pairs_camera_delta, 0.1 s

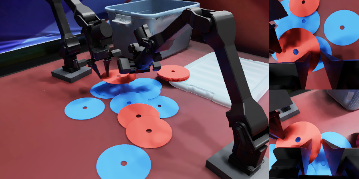R -7 -77 999, -39 34 86, 89 -11 45, 26. L -130 -60 966, 26 94 21, -91 32 -27, 26. Camera 499, 0 -87 -49

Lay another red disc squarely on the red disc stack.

R: position x=+58 y=-18 z=+10 rotation rx=+0.1 ry=+0.7 rz=+1.6 grip=-1 | L: position x=+66 y=-25 z=+17 rotation rx=+0.1 ry=+1.9 rz=+0.9 grip=-1
